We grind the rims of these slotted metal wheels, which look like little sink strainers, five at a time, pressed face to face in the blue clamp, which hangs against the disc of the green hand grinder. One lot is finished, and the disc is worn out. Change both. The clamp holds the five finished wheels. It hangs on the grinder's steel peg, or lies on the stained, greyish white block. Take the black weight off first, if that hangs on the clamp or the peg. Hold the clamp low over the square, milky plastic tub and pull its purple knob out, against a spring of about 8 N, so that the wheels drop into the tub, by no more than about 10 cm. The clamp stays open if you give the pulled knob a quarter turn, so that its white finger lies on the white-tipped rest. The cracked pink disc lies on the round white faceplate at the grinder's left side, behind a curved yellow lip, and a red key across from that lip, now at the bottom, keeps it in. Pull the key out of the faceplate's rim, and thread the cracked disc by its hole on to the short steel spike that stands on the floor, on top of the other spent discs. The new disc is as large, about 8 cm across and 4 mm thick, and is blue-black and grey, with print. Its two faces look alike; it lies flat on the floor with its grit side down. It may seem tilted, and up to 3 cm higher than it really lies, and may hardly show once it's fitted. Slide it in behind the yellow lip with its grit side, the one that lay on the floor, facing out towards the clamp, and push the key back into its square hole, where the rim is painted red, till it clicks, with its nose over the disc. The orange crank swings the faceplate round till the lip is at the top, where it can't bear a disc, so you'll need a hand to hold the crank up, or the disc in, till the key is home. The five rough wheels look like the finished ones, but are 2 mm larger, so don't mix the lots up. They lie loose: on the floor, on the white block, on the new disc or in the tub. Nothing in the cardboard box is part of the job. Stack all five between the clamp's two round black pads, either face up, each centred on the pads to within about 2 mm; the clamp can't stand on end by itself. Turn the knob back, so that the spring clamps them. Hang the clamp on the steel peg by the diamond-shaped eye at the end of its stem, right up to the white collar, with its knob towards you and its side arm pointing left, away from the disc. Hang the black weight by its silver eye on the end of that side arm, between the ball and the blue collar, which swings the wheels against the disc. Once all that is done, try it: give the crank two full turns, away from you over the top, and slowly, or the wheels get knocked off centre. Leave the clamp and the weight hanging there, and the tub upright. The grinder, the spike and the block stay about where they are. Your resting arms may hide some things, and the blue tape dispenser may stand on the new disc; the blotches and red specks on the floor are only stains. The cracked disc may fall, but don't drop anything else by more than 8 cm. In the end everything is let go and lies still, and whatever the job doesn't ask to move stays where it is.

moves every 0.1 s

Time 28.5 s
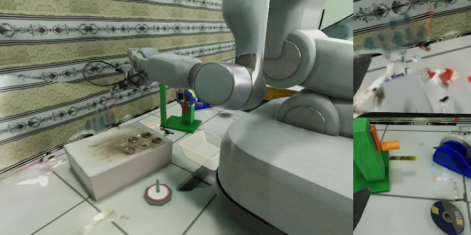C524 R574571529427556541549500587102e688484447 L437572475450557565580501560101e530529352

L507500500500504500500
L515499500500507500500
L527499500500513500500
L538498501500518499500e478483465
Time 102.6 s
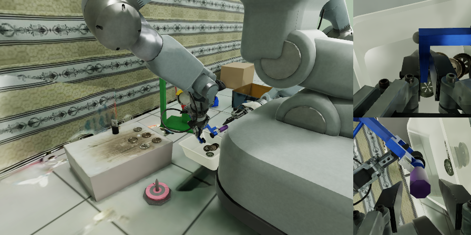C524 R553607459417526451530595499040e663512475 L522613449503591542583474549010e468497357

R514495508 L501494487504499499491
R523492513 L502490472507498498491
R526490515e512480524 L503485464510497497491
R514492510504498502500e507483526 L500480451514495494491
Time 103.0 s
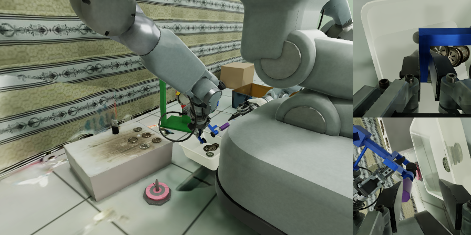C524 R560604465417527452530595501040e666508480 L521607439505583555581464547010e468489345

R501495500507495502500 L497474448518494491491
R480492492511493505500 L485472449518493489491
R471494491515491506500 L478471456519493487491
R456491489519489508500 L463472471519492485491
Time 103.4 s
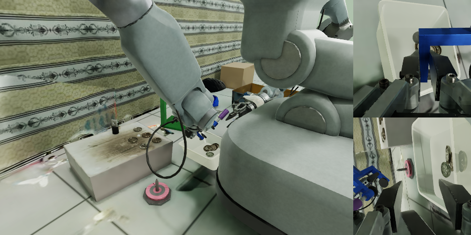C524 R554603463421532448524595522040e665507484 L516593423513562577566436540010e470473328

R447491486523488509500e483509512 L455475479518492484491
R440488484525486510500e479512512 L442474498518491484491e505492490
R440488481526484510500 L438475506517492482491e505503496
R437486482527485511506 L436477519516492483491
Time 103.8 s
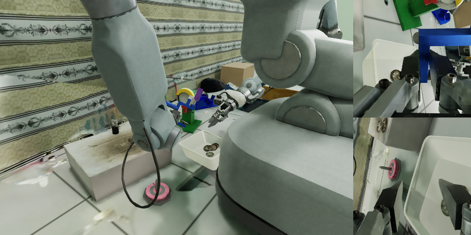C524 R532601457427543446504581559040e656512488 L496581424516535592540412526010e472470325

R438486482527485511506 L438482525514492484491
R439487482526485511507 L441483533513493485491
R438487482526484511500 L441484536511494487491
R439489482527484511500 L443486540509494489491
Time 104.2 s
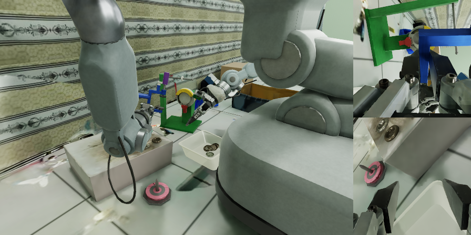C524 R508598451432554450478550584048e641518491 L474573437513515598516402512010e471478331

R439489482527485510500 L444487543509493490491
R445490482524486509500 L449488545508493492491e503527518
R448490484523486509500 L452490545506493494491e504526518
R459495489519489507500 L460492538505493496491
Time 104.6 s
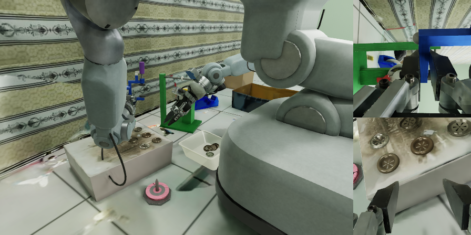C524 R486594445434561457457515589048e622523494 L455568455505503600503400503010e471488338

R466496490515491505500e465504500 L468495532503494497491
R479499493511494503500 L478498522501496498491
R485498494507497502500 L484497515501497499491
R494501498503499500500 L491499506
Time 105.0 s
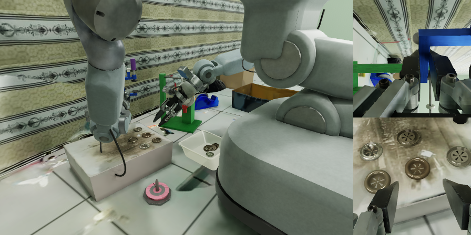C524 R478593442434564461450500587048e613524494 L448567464500500600500400500010e471492343

R498500498 L496500502
R500501500 L498501499
L498500499
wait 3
R494507496
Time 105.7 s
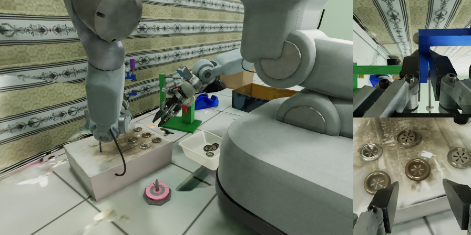C524 R477594442434564461450500586048e611524493 L447567464500500600500400500010e471492343

R488513492
R482521487
R478526486
R483522490
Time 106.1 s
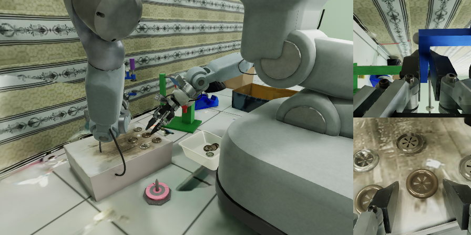C524 R469600436434564461449501586048e604526489 L447567464499500600500400500010e471492343

R490515496
R496508501
R498503500e495497505
R501503501501500500479e497497507
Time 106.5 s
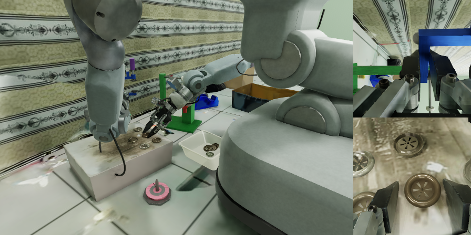C524 R467603435434564461450501586045e600526488 L447567464499500600500400500010e471492343

R502503501501499500479
R502503501500500500484
R502503501500500500491
R502503501500500500491
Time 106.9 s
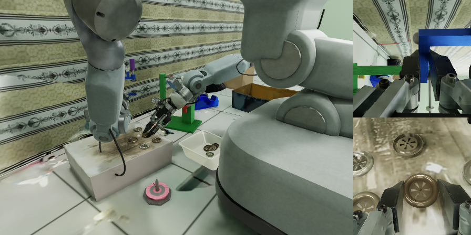C524 R467603436434564461449500586037e600526488 L447567464499500600500400500010e471492343

R502503501500500499491
R502503501
R502503501
R502503501
R502503501
R502502501
R502502501
R502502501
R501502501
R501502501
R501502501
R501502500
R501494501
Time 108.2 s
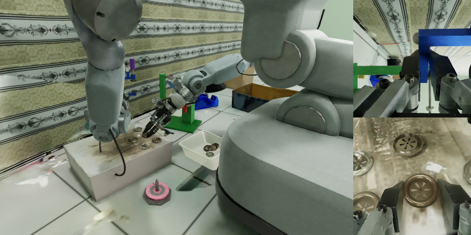C524 R467603436434564461449501586037e600525489 L447567464499500600500400500010e471492343

R501486502
R497474512501496501490
R490463520501491502490
R486453536501487503490
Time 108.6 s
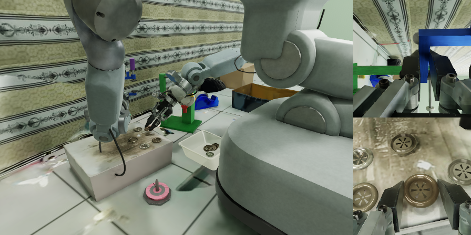C524 R469596442440566456442501581037e599521497 L447567464499500600500400500010e471492343

R489450543501484502490
R490448552501482502490
R490446552500481501490
R488449551500481501490
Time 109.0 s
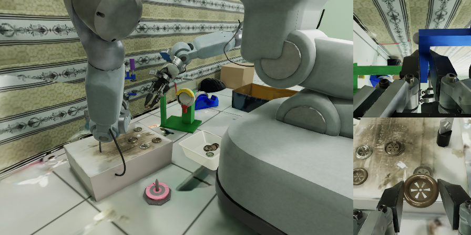C524 R468578461454567441423502563037e590507513 L447567464499500600500400500010e471492343

R485451547499481502490
R481458534499484503490
R478464524499487503490
R483474511499490503490
